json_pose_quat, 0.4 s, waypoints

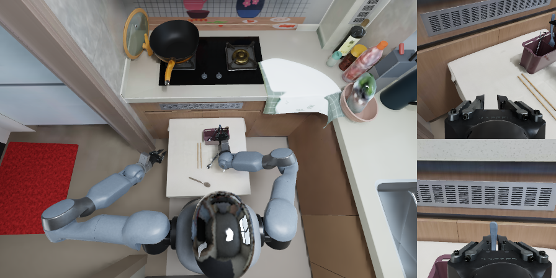R 614 -74 174, 92 6 -39, 6 -100 0, 11. L 437 300 215, 62 -35 -71, -49 -87 0, 23. Camera 64 31 1416, 35 -2 -94, -3 -100 1
{"right": {"position": [0.614, -0.074, 0.174], "rotation": [0.016, -0.835, -0.025, -0.550], "gripper": 0.011}, "left": {"position": [0.437, 0.300, 0.215], "rotation": [0.098, 0.893, -0.236, 0.371], "gripper": 0.023}}

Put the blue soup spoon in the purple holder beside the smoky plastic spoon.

{"right": {"position": [0.611, -0.079, 0.148], "rotation": [0.012, -0.837, -0.023, -0.547], "gripper": 0.000}, "left": {"position": [0.437, 0.300, 0.214], "rotation": [0.098, 0.893, -0.235, 0.371], "gripper": 0.024}}
